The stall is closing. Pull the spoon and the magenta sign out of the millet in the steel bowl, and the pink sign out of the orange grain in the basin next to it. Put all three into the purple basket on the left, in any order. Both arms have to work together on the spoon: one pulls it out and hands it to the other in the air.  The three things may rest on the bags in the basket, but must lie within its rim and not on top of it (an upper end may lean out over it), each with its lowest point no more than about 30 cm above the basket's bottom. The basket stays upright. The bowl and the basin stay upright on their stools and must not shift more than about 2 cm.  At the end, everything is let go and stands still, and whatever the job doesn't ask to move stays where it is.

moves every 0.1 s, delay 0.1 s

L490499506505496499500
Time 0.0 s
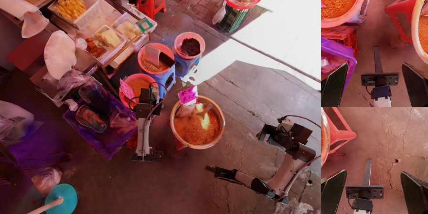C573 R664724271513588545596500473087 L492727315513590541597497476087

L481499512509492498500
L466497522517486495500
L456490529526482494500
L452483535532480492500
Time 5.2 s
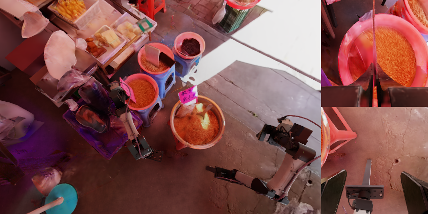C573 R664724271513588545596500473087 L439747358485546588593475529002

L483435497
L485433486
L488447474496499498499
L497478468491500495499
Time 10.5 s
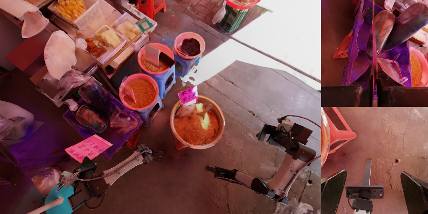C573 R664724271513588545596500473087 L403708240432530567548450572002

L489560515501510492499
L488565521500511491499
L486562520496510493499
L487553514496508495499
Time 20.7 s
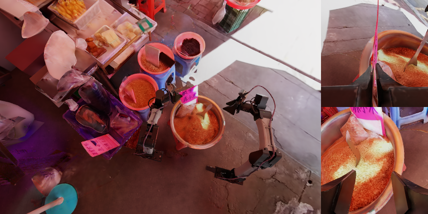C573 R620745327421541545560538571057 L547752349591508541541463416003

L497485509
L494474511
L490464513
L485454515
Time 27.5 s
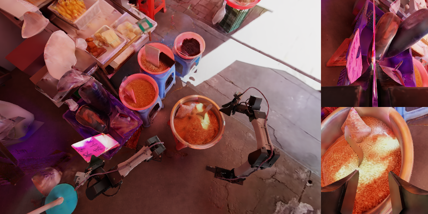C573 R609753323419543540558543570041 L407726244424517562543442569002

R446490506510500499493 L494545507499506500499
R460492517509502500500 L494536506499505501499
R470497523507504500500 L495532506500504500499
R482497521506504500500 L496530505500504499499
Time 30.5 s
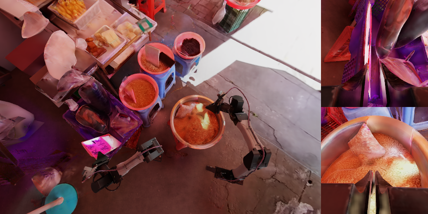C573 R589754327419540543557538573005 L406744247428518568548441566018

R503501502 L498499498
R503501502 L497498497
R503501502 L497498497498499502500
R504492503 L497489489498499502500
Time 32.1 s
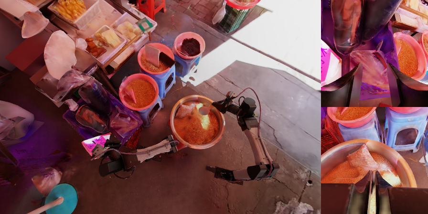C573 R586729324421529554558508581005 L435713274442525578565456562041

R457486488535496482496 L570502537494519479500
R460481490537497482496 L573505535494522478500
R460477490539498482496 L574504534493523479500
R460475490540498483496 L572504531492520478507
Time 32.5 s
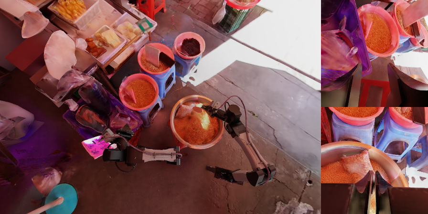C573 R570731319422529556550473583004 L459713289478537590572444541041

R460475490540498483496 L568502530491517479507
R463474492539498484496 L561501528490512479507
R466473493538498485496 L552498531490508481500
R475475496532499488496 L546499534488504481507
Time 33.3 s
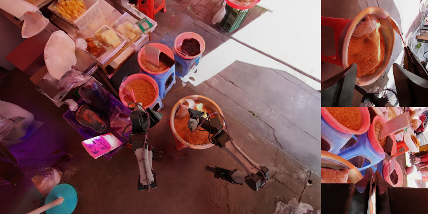C573 R551726315425520563529425559004 L508721305546561564557424532060

R498496500505500502496 L555495536486503480506
R497496498504499502496 L558494535486505479510
R497495498503499502496 L562491534486507477507
R497495498503499502496 L563490532486508476509
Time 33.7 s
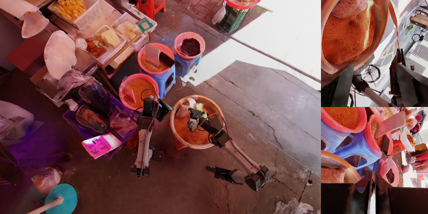C573 R551726315425519564529423557004 L527727314562566543546425547071

R498495498 L562489529487509475505
R499496498 L550485523491507478505
R500497499 L539482519495505482500
R500497499 L523479513500503487500
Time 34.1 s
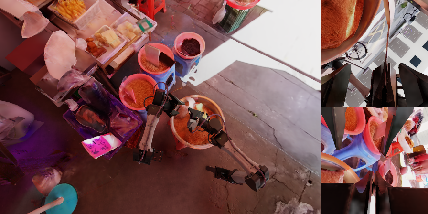C573 R551725315425517564530422556004 L543731320576560525537428558078

R500497499 L514478510504501491500
R500498499 L507481508505500494500
R500498499 L505484507505500495500
R500498499 L505485506505500496500
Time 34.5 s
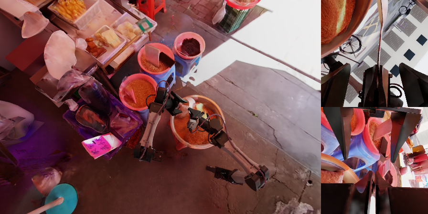C573 R550725315425516564530422555004 L546729321579556524534427559078

R500498499 L504486506505500497500
R500498499 L504489505505500497500
L502493504503500498500
L501498502
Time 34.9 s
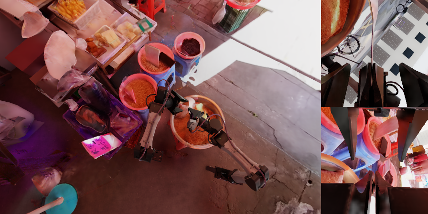C573 R550725315425516564530422555004 L547726322581552526532423556078

hold
hold
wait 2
L510511502
L521520504
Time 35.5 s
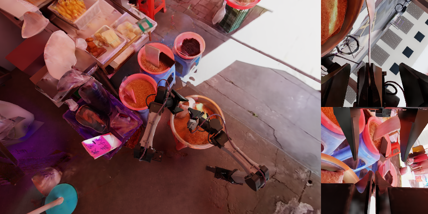C573 R550725315425516564530422555004 L547725322582552526531423555078

L532530508
L536540514498498502500
L526535517499496503500
L516526517500494503500
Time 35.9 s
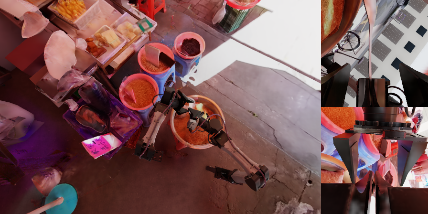C573 R550725315425516564530422555004 L560732322584550521533423555078

L505516514501494503460
L500512511501494503460
L498514508500495504460
L497515506499496504461
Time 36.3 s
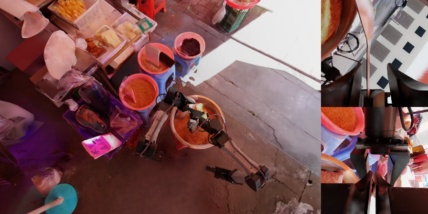C573 R551725315425516564530422555004 L561732324584549524531422554032

L497516505499496504468
R499503498 L497514506500496504491
R497505498 L496513507499496503500
R497503498 L496510507499496503500
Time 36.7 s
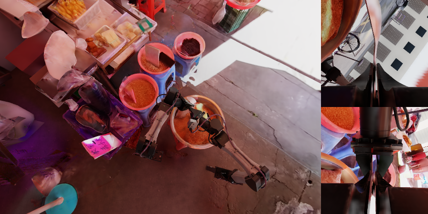C573 R552724315426517565531422554005 L562734324584550523532422554005

R497501498 L496509507499496503500
R497501499 L497508506500496503496
R497500499 L497507506500496503497
R497499499 L497507506500496503497
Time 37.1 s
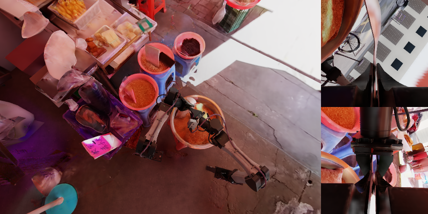C573 R552725315426518565530422555005 L562734323584550522532422554005

R497499499 L497505506500497502497
R497498499 L497505506500497502497
R497499499 L497505505500497502497
R496499499 L497505505500497502497
R497498499 L497504505500497502497
R497497499 L497503506500497502497
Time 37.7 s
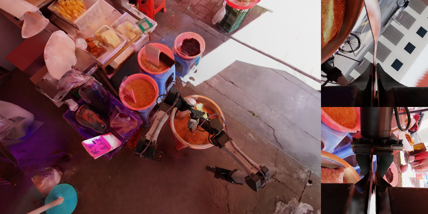C573 R552726315426518565530423556005 L562735323583551522532423554005

R497497500 L498502506500497502497
R497496499 L497502506500497502497
R497496499 L497502505500497501497
R497497499 L497502505500497501497
R497496499 L497502505500497501497
R497496500 L497502506500497501497
R497496500 L497501505500497501497
R497496499 L497501505500497501497
R497496499 L497502505500497501497
R497496500501499501527 L497501505500497501497
R497496499501499501527 L498501505
R498498500500500500520 L499498502
R508506505498504497500 L504487491501507495497
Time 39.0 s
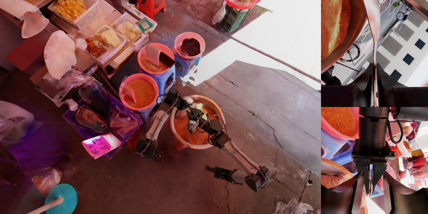C573 R548722313421513561530422555030 L559741329576558531532426559005

R512509508497506497500 L507482485501509493497
R512509508497506497500 L507482485501510493497
R510509506497505497500 L507482485501509493497
R516507498497504497506 L507482486501509493497
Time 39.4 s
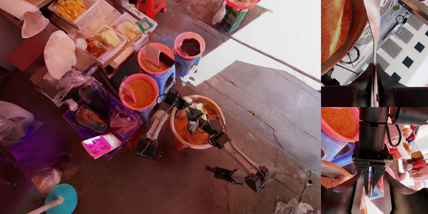C573 R548723313422513561530422555030 L559740328576557530532426559005

R524505490497503497506 L506483488501508494497
R539498475496505500514 L492482489504506499497
R551494462494506501510 L478481491507503505497
R559490456488509505513 L452478491511498514497
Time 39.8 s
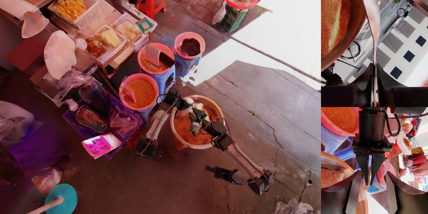C573 R557720307424514564531422555045 L559738327579555528534424556005

R561490456482512509508 L431476489514495522497
R557499461478514510511 L417479488516492529497
R552511465475514509506 L411485487516491533497
R538523475476511505506 L410494485514491536497
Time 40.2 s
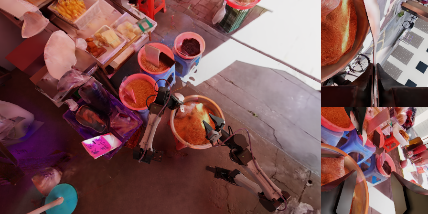C573 R576707294430510571547431556058 L537726326565561545544421543005

R529529482478509503500 L408499484511490537497
R516529490482506501500 L408501483509491537497
R509524495487504500500 L407501481507491537497
R505518498491502500500 L407504477502492536497
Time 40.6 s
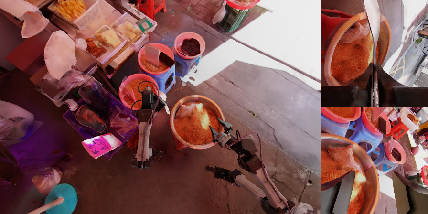C573 R582710289435519573551440562060 L509722325538569561563432538005

R503513499494502501500 L408507474498493535497
R503510500495502501500 L409512470493494534497
R502509500496502501500 L412515467489495532497
R502508500496501501500 L414517465486495531497
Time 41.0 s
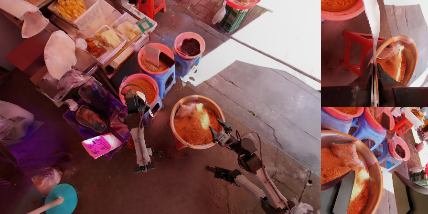C573 R583712289435521573552443563060 L480722319509576565576453545005

R502507500 L414518465484495530497
R501506500 L417525467483495527497
R499505499 L420532469481496524497
R499504499 L431544472481498518497
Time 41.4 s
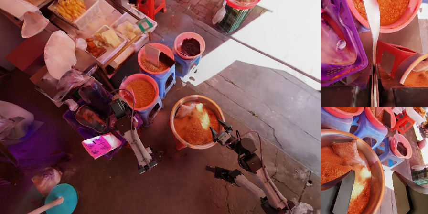C573 R583713289436522574554444564060 L454725310484580558581477554005

R499503499 L439556476481500512497
L448565481482501507497
L454566485485502504497
L459566487486503502497
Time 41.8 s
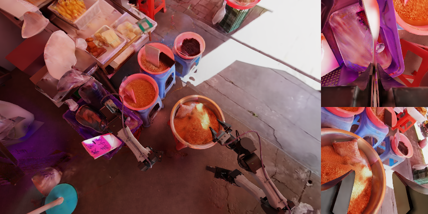C573 R583714289436523573553445564060 L439742303479587545582491557005

L461566487487503501497
L462566487488502500497
L465566486488502499497
L473558489490502500497
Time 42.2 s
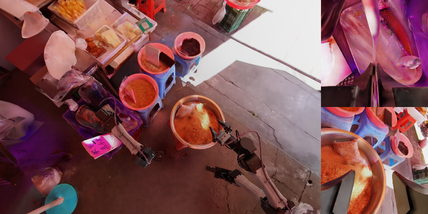C573 R583714289436523573553445564060 L428760299481591536583495556005

L481551492492502500497
L489541494494501501497
L492535495495500501497
L495527494495499500497
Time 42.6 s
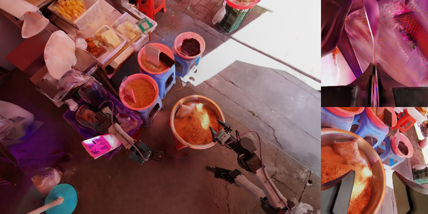C573 R583714289436523573553445564060 L424771299481592534584497554005

L497521493495499499497
L499517491495499499497
L501516490494498498497
L503517489494498497497
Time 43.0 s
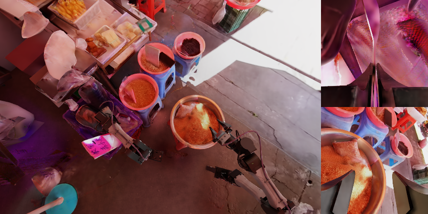C573 R584713289436523573553445564060 L422773300479591536584498554005

L504516489494498497497
L503514489494498497497
L501509492495499498497
L500504495497499499497
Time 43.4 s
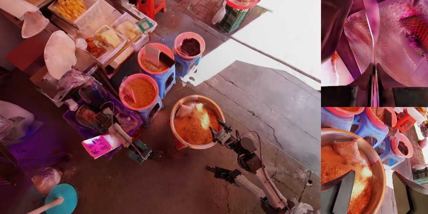C573 R584713289436523573553445564060 L423776298481593532584498554005

L501502496
L502500498
L502500498
L503500499
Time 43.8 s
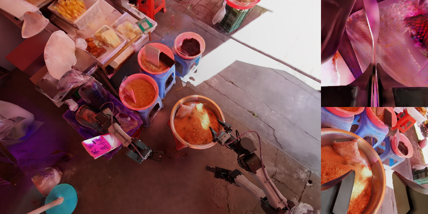C573 R584713289436523573553445564060 L423776297481593531584499555005

L503500499
L503500499
L502500499
L502500499
L502500499
hold
L501500499500500500523
L501500500500500500523
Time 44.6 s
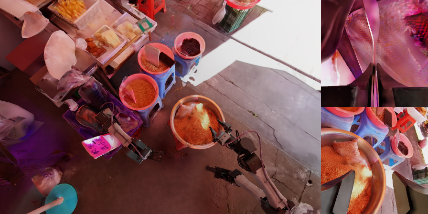C573 R584713289436523573553445564060 L423777297481593531584499555008

L501500500500500500517
hold
hold
hold
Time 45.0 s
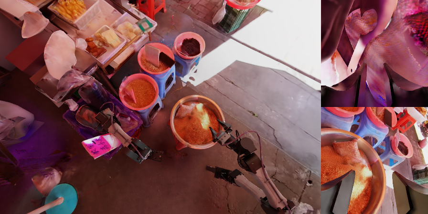C573 R584713289436523573553445564060 L423777297482593531584499555026

L503489496
L505478492
L510459490501500502500
L511439489504500504500
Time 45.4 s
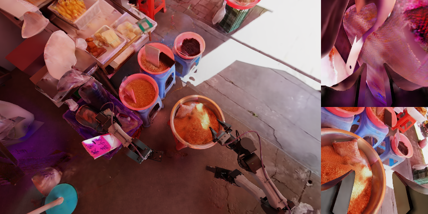C573 R584713289436523573553445564060 L426775295485595528583497555026

L518421495509500508515
L526415498512500510515
L532421499513500508518
L535428501512500506509
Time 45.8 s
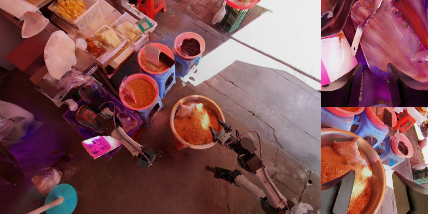C573 R584713289436523573553445564060 L431751293474589537584501555044

L529446503510500504509
L523459504508499502500
L515476503505499500500
L508483503504499500500
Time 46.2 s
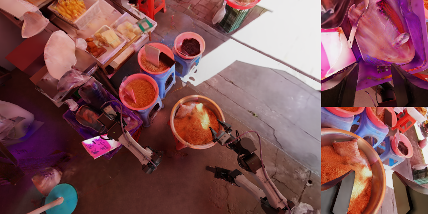C573 R584713289436523573553445564060 L438739293472586543584500554052

L504487503504499501500
L502487505505499502500
L501486506505499503500
L500486506505500503500
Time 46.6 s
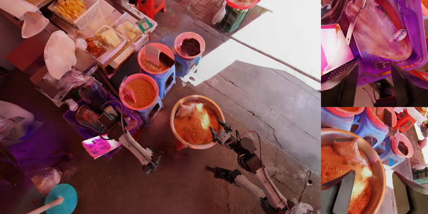C573 R584713289436523573553445564060 L439739292473587542583499555052

L500487505505500503500
L500490504504500502500
L500494503
L499498503
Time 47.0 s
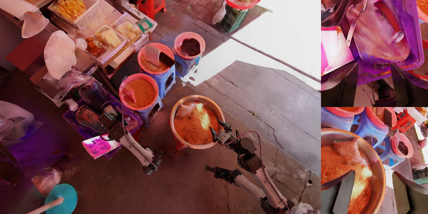C573 R584713289436523573553445564060 L439736293470584545583500556052

L500500503
L500500503
L500500502
L500500502
L499500502
L499500502
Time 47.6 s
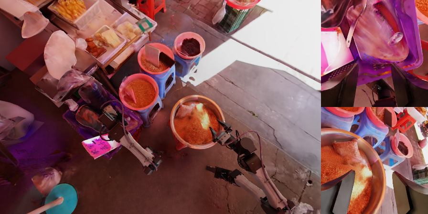C573 R584713289436523573553445564060 L439736293471584545583499555052

hold
hold
hold
hold
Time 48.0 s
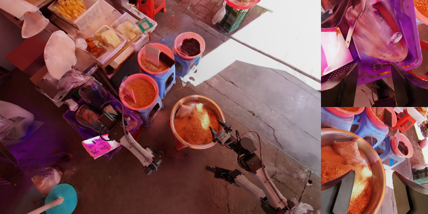C573 R584713289436523573553445564060 L439736293471584546583499555052

hold
hold
hold
hold
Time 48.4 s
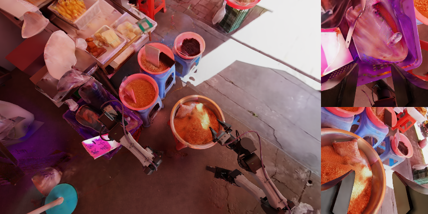C573 R584713289436523573553445564060 L439735294471584546583499555052

hold
hold
hold
hold
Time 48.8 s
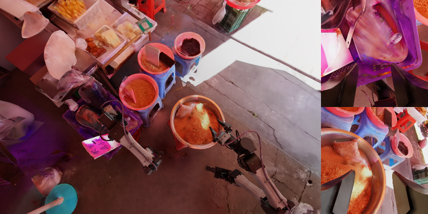C573 R584713289436523573553445564060 L439735294471584546583499555052

hold
hold
hold
hold
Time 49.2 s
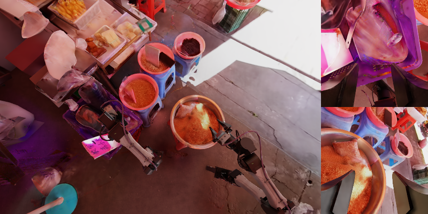C573 R584713289436523573553445564060 L439735294471584546583499555052

done
